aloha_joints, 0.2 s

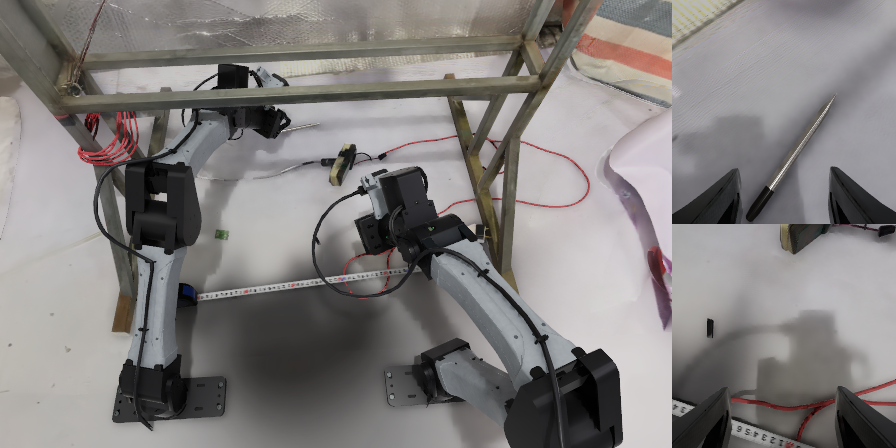R joints 19 63 45 -34 -2 -3, 280 -147 136, 55 23 -80, 38 -92 0, 59. L joints -13 145 124 -25 20 19, 620 50 73, 57 -48 -67, -65 -76 0, 49. Camera -86 -48 826, 47 -3 -88, -6 -100 0
[-0.225, 2.525, 2.166, -0.429, 0.350, 0.336, 0.49, 0.334, 1.107, 0.779, -0.599, -0.031, -0.044, 0.61]

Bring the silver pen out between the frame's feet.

[-0.226, 2.559, 2.165, -0.423, 0.362, 0.348, 0.49, 0.334, 1.107, 0.779, -0.599, -0.031, -0.044, 0.61]
